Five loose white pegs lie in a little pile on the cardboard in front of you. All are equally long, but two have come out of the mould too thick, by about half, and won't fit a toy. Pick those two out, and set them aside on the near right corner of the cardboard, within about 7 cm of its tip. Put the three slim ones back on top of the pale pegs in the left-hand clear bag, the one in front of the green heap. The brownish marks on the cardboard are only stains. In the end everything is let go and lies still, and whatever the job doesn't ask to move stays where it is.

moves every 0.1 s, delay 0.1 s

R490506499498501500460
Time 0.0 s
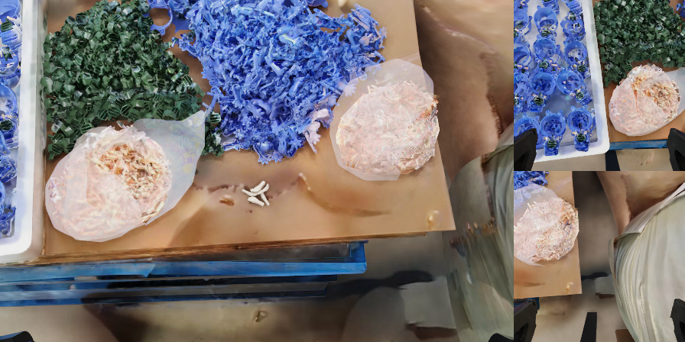C569 R594640325500587549600502497090 L414637325495586550600506499090

R479511499497502501460
R468518497495504501478
R464520496495506501500
R465519495495508501500
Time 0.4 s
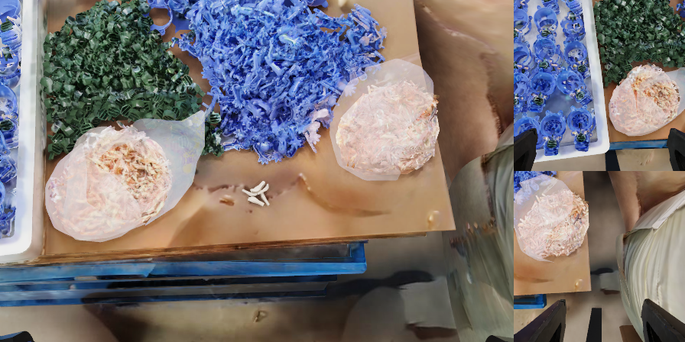C569 R586645325498590544600503499050 L414637325495586550600506499090

R478511496497509500500
R478511497498510500500
R475515498497510500500
R467521497495509500500
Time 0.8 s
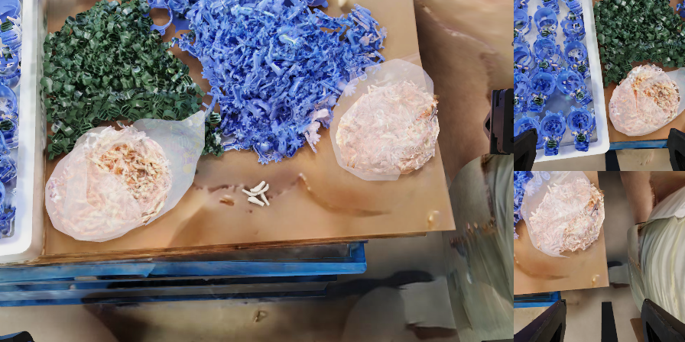C569 R575650324499591541600504495050 L414637325495586550600506499090

R476518498495508500500
R477518499495510500500
R475519499495510500500
R467522497494509500500
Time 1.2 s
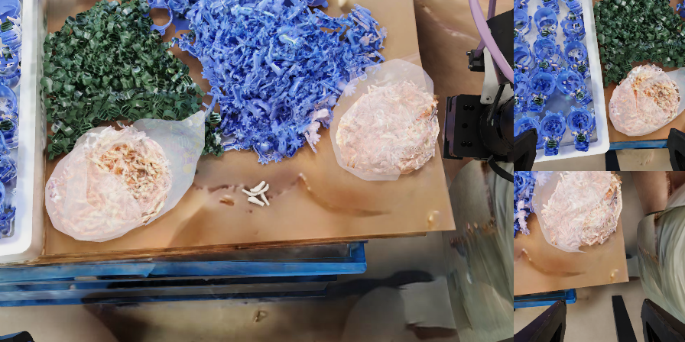C569 R565655324499593536599504490050 L414637325495586550600506499090

R475519498495508500500
R476519498495508499500
R474519497495509499500
R467522496494508499500
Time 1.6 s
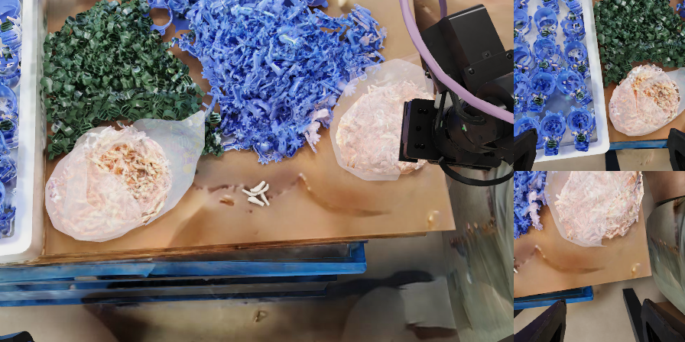C569 R555661323500595531599505486050 L414637325495586550600506499090

R475517498495507499500
R476516499496508499500
R473514500496508500500
R464516499496507500500
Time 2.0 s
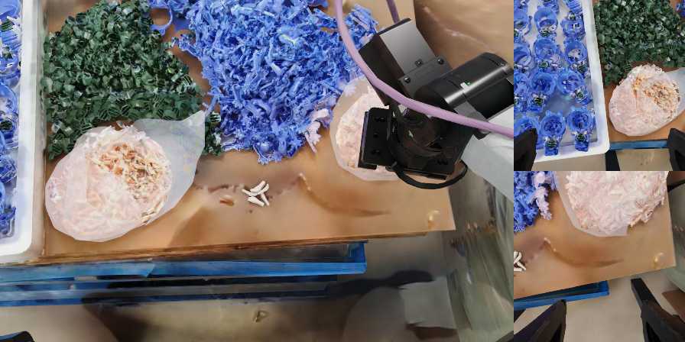C569 R545668322501597524598503481050 L414637325495586550600506499090

R472512500497506500500
R472512499497507501500
R470512499496507501500
R462516498494507501500
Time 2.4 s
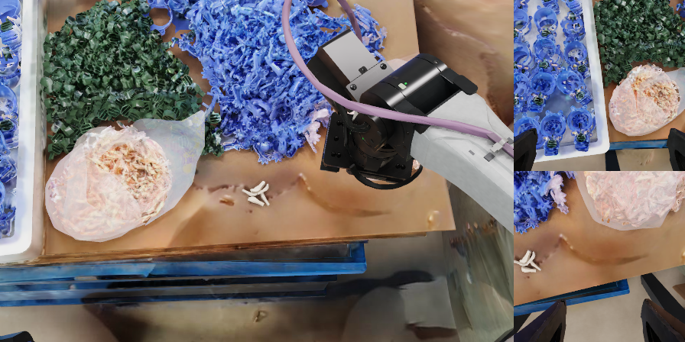C569 R535674322502598520597503477050 L414637325495586550600506499090

R470514497495506501500
R471515496494506501500
R470515495494506501500
R463517496494506501500
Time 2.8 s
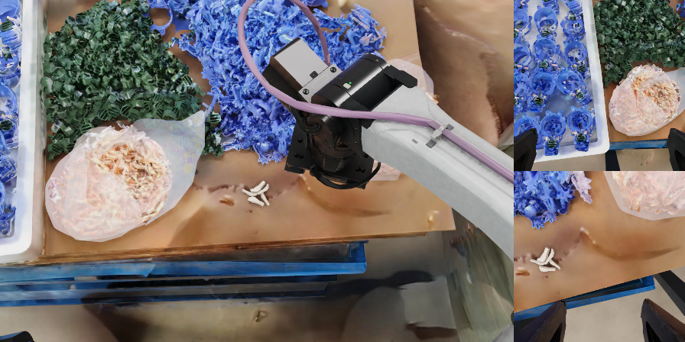C569 R525680322501599516596503473050 L414637325495586550600506499090

R471516494494505500500
R472518494494506500500
R471518495493506500500
R467520495493506500500
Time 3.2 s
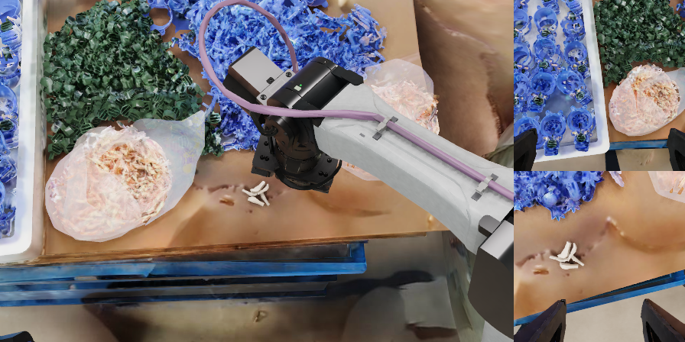C569 R514686321500599511595503469050 L414637325495586550600506499090

R474518494494504499500
R481517491493504499500
R485514492493504500500
R486514493494504500500
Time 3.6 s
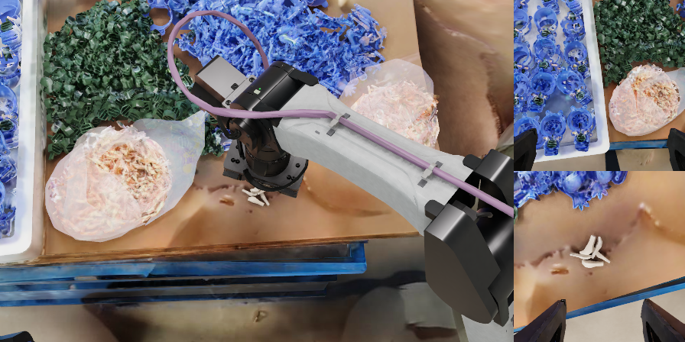C569 R505692321499600506594503465050 L414637325495586550600506499090

R488514492494503500500
R492511492495502499500
R495509495496501499500
R498509497
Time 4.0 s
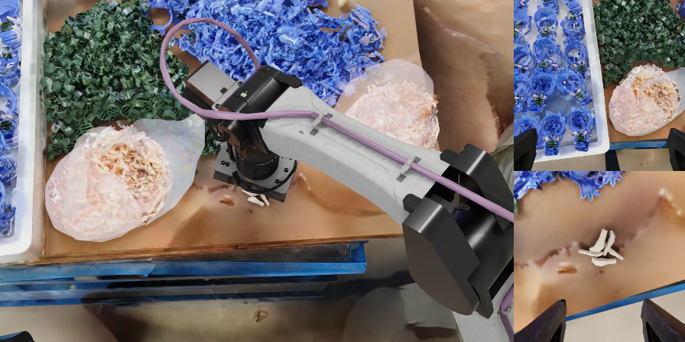C569 R502696320498600502593503463050 L414637325495586550600506499090

R500510498499501498500
R501511498499501497500
R504514497499501496500
R507516496499500495500
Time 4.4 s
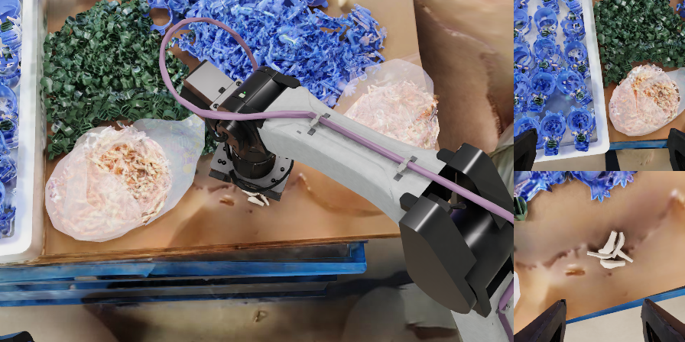C569 R500697321495600503592505462050 L414637325495586550600506499090

R508515495498500494500
R508512495498500494500
R507509496498500494500
R507508496498500495500
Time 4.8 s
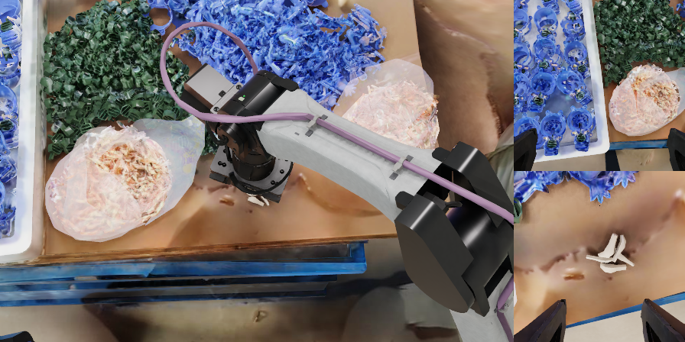C569 R500699321496600503592505462050 L414637325495586550600506499090

R507508496498500495500
R507507496499500495500
R507507495499500495500
R508507495498500495500
R508507495498500494500
R508507495498500494500
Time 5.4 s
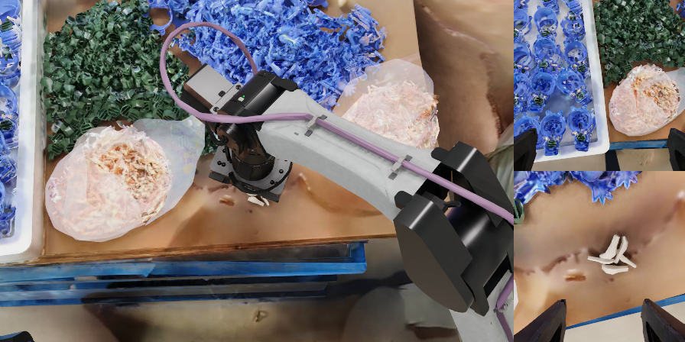C569 R500699321495600503592506462050 L414637325495586550600506499090

R508507495498500494500
R508507495498500494500
R508507495498500494500
R508507495498500494500
R507505495498500495500
R505502496499500497500
R503499498
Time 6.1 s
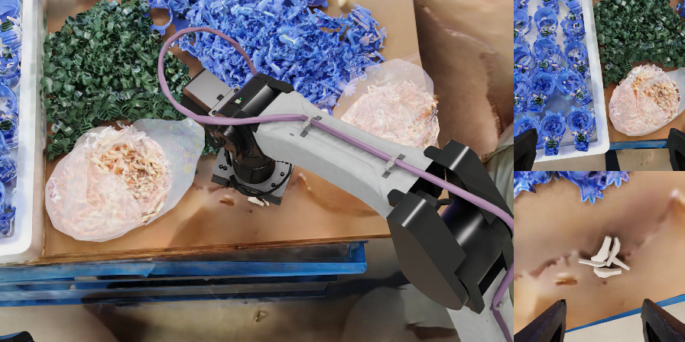C569 R501701320499600502593502462050 L414637325495586550600506499090

R502498499
R502499499
R502499498
R502499498
R502499498
R502499498
R502499498
R502499498
R502498499
R501498500
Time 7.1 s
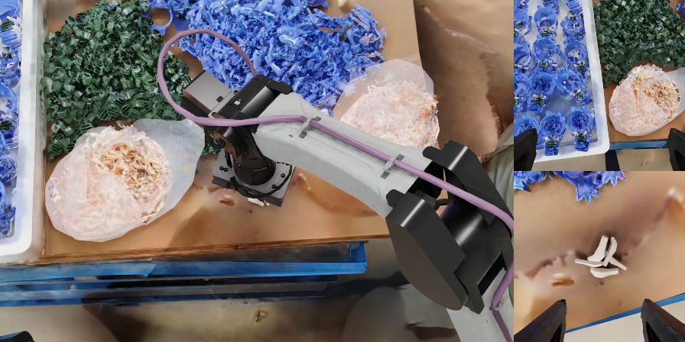C569 R502701320500600501592501462050 L414637325495586550600506499090

R501497500
R500497500
R500506498500504500500
R499515496500509500500
R499514497500508500500
R496515499501508501500
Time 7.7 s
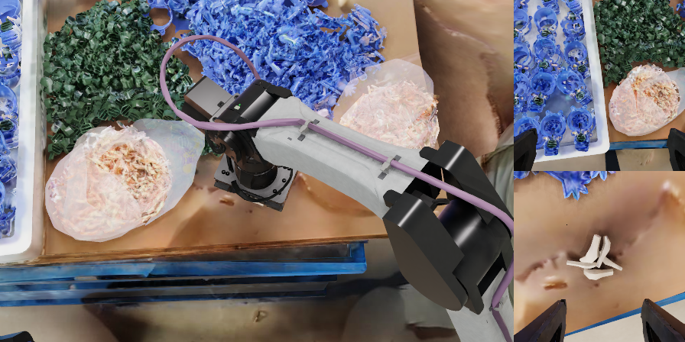C569 R503703318502600500591499458050 L414637325495586550600506499090

R494516502502508502500
R495519502501507501500
R496518502501506501500
R496516503501504501500
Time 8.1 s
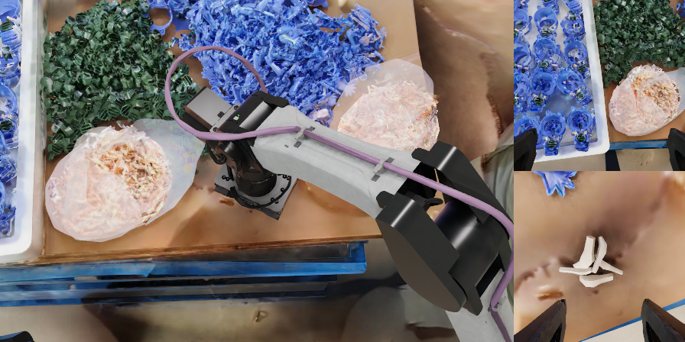C569 R503707317501600501588499452050 L414637325495586550600506499090

R497515502501503501500
R497514502
R497512502
R497512502
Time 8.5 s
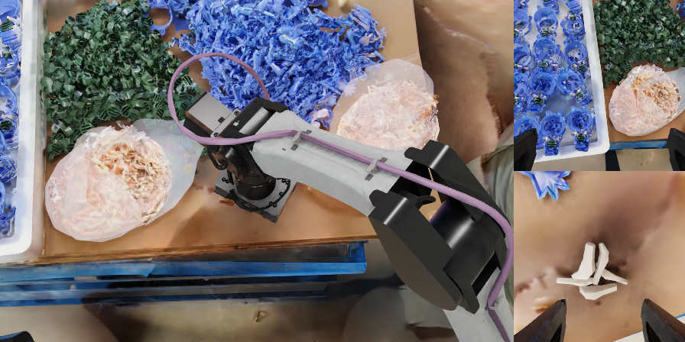C569 R502710317501600501586500450050 L414637325495586550600506499090

R497511502
R498510502
R499508501
R499507501
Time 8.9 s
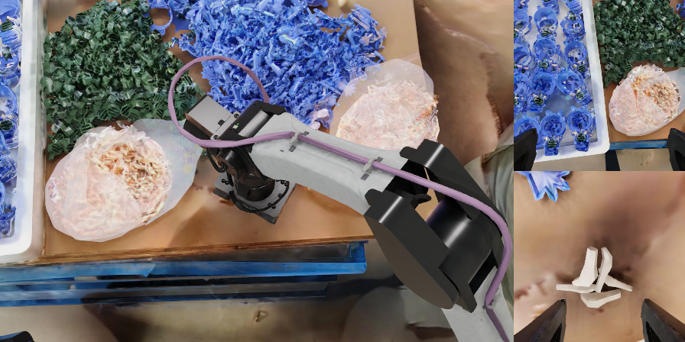C569 R502712317501600502586500449050 L414637325495586550600506499090

R499506501
R499506501
R499505501
R499505501
R499506501
R499505501
R499505501
R499505501
R499505501
R499506501
R499505501
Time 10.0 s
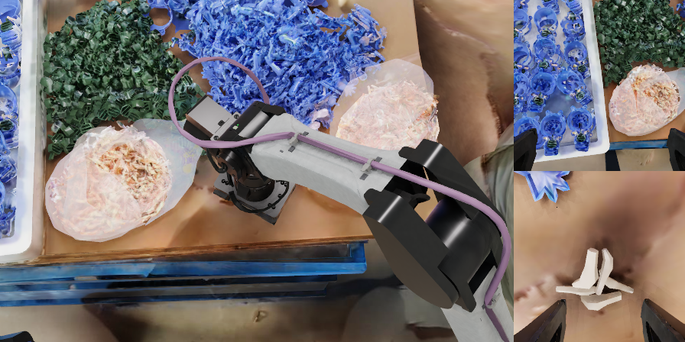C569 R502713317501600502586500449050 L414637325495586550600506499090

R499503501
hold
hold
R499501501500500500469
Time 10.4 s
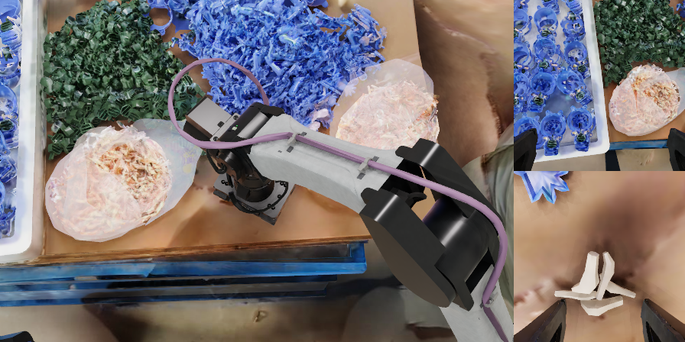C569 R502713317501600502586500449050 L414637325495586550600506499090

R500501500500500500469
R500500500500500500484
R500500500500500500494
R500500500500500500494
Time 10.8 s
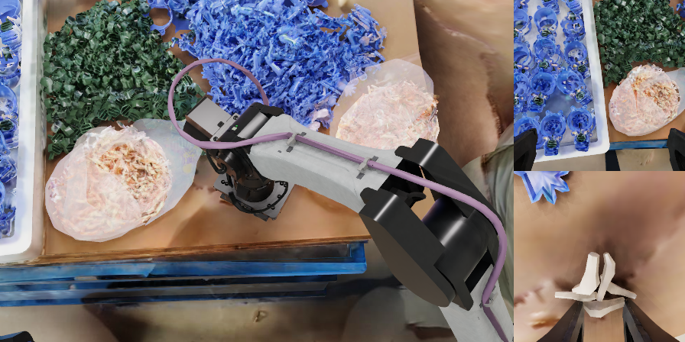C569 R502714317501600502586500449025 L414637325495586550600506499090

R500500500500500500494
R500500500500500500504
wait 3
R500489500 L510506500498499500460
R500479500 L521512500497497499460
R504467500500499500500 L532519499495495498460
R506457501500498501500 L535522499494492498478
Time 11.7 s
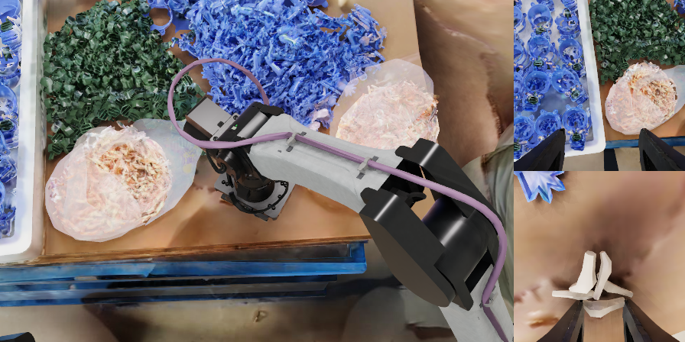C569 R502713317502600501586499449025 L418639325496588548600506498046

R509449501501497502500 L533520499495489498487
R508452502502497503500 L521514500497489499500
R518460501502496503500 L520516501497489499500
R531470501502495503500 L524519501496489499500
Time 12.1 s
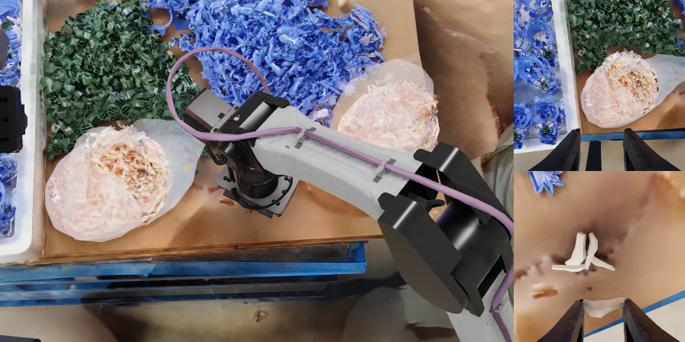C569 R504705316502600500587498451025 L430645323496591542600504501029

R543478500501494502500 L533524501494489499500
R534482501501495502500 L524520502495490499500
R529483504503494504500 L522520502495489499500
R530486504503493504500 L524520501495489499500
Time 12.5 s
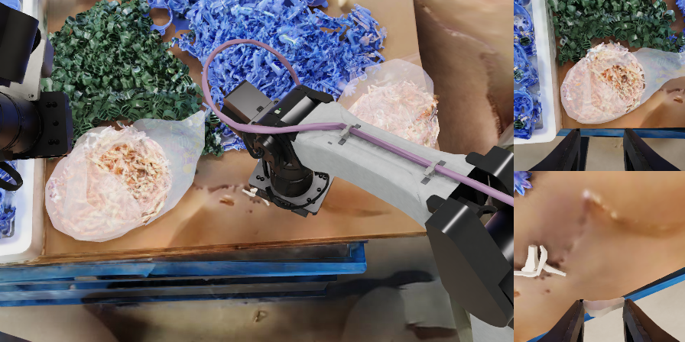C569 R516701315504600499588496453025 L440651323495593537600503506029

R538487500503492504500 L533524500494489499500
R528486503503494504500 L525521500495491500500
R527487505504493504500 L523521500495490500500
R528489505504492504500 L525521500495490500500
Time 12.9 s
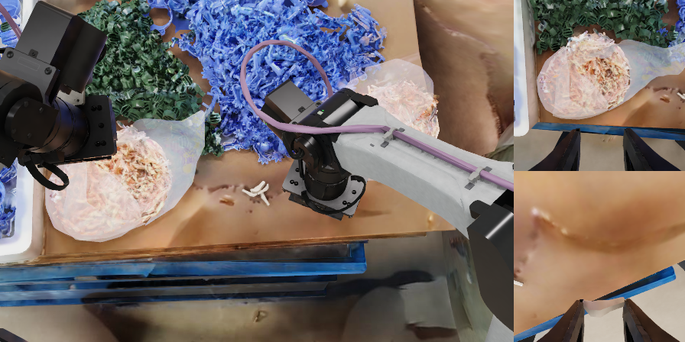C569 R527701313504600498590496456025 L450657323494595531599502512029

R537491501503492504500 L532524499493490500500
R529489503503493504500 L526520500494492500500
R528489504504493504500 L525517501495491500500
R529492504504492504500 L528514501497490499500
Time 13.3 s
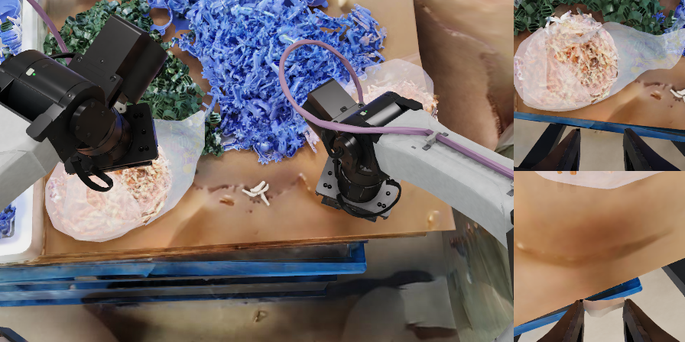C569 R538701313503600498592496460025 L459665321492597524598504518029

R537494500503491503500 L536517501496491498500
R529493502503493503500 L528515500496492499500
R528493503504492504500 L527516501495492499500
R530495503504491504500 L530516500495491498500
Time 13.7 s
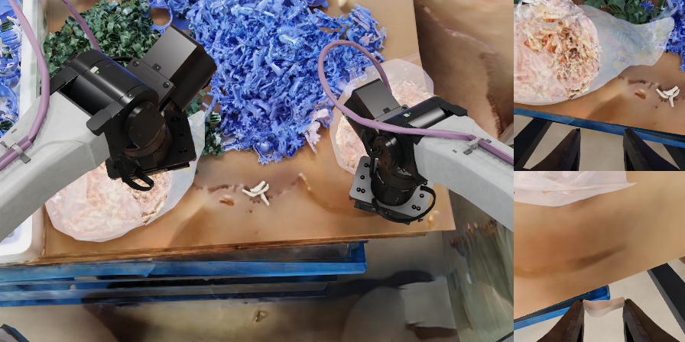C569 R549702311503600498593497464025 L469670322491598520597504524029

R537497501504491503500 L538519498494492498500
R528495503504492503500 L529517496494493498500
R525497503504491503500 L529518496493493498500
R526500504504491503500 L530518497493492498500
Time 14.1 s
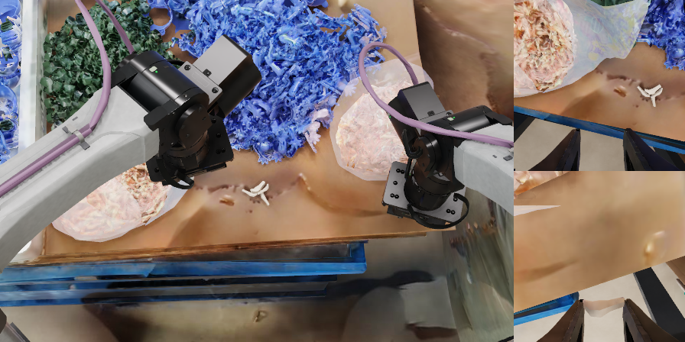C569 R560703310502600498595498468025 L480676322492599515596503529029

R532504502504491503500 L537521498492492498500
R525501503504493503500 L529519495493494499500
R516502505505492503500 L528520494492493499500
R510505507505491503500 L528521494492492499500
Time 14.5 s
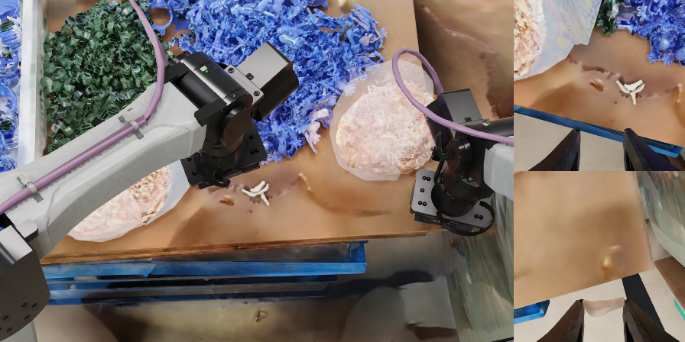C569 R570706309501600497596498471025 L490682322493599509594503534029

R510508506505492503500 L533523495492492499500
R509506505504494503500 L525521492492494500500
R504505506504496502500 L519520491492495499500
R499504506504497502500 L514517491492495499500
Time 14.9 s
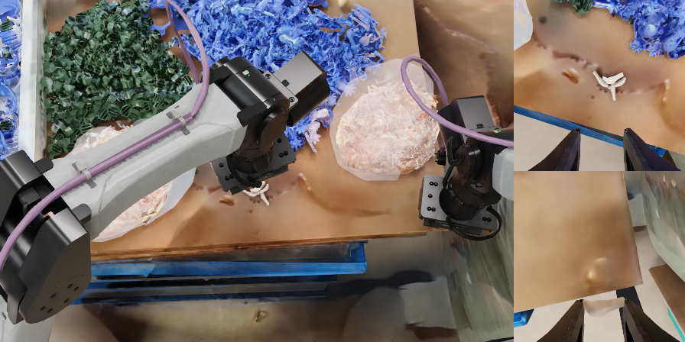C569 R573709309501600499597499477025 L499688321495600504592503539029

R497505505503498502500 L514517492493495499500
R498505503502499502500 L514517492493496499500
R499503503 L510513492494498500500
R498502502 L505512494495498500500
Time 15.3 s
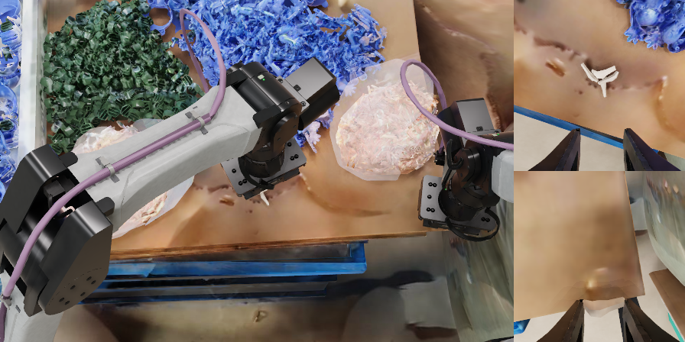C569 R573711310500600500597500478025 L503693320497600499590503543029

R498502502 L502511495497499501500
R498502502 L500512496497499502500
R497502502 L497515495497499503500
R498501502 L495517494497499504500
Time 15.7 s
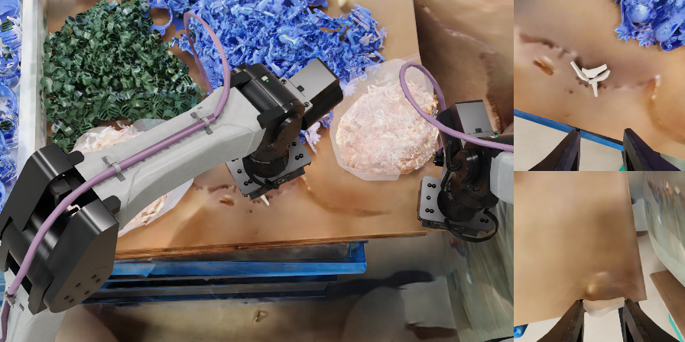C569 R573712310500600501597500478025 L505694321499600500590501544029

R498500501 L493518494497500505500
R498499501 L493516494497500505500
R498499501 L493513494497500505500
R498499501 L492512493497500505500
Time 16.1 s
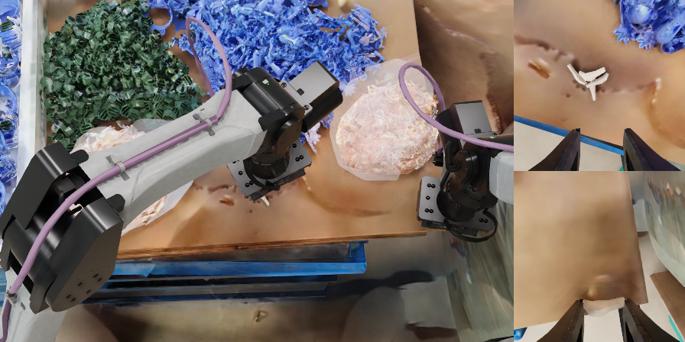C569 R573712310500600501597500478025 L506696321500600500590500544029

R498499501 L492511493497500506500
R498499501 L492511493497500506500
R498499500 L492510493497500506500
R498499500 L492510493497500505500
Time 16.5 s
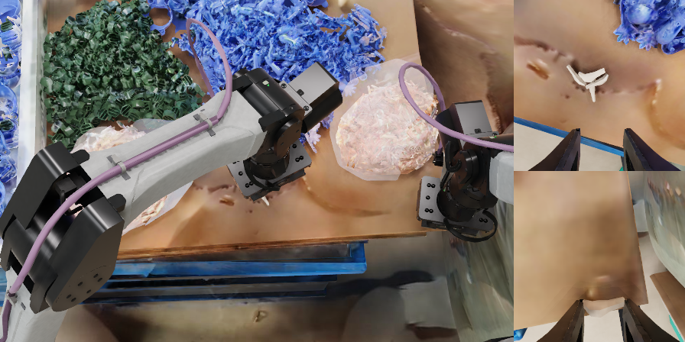C569 R573713310500600501597500478025 L506696321500600500590500544029

R498499500 L492510493497500505500
R498498501 L492510493497500505500
R498498501 L492509493497500505500
R498498501 L492509493497500505500
R498498501 L493508493497500505500
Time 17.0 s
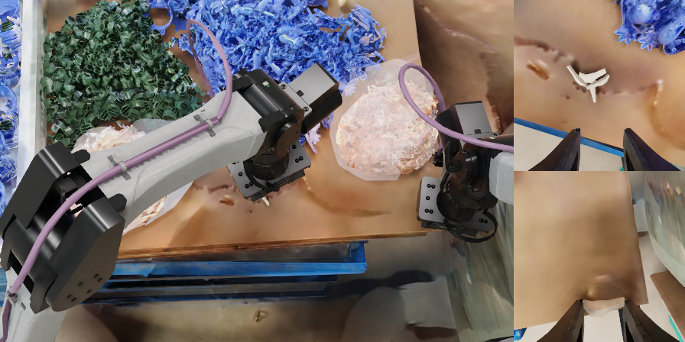C569 R573713310500600501597500478025 L505697321499600500590501544029

R498498501 L494507494497500505500
R498498501 L494505495497500504500
R498498501 L495504495498500504500
R498498501 L495502496498500503500
